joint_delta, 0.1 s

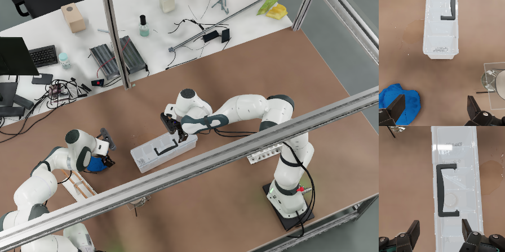R joints 31 10 11 -119 11 136 -61, 433 -103 205, -2 19 -98, 100 9 -1, 67. L joints 87 30 -114 -141 15 140 47, 430 260 262, 4 -37 -93, -99 -11 0, 88. Camera -693 316 2366, 46 -20 -86, -40 -92 0

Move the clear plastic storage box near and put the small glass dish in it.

R470447500460555496430522 L500500500500500500500499
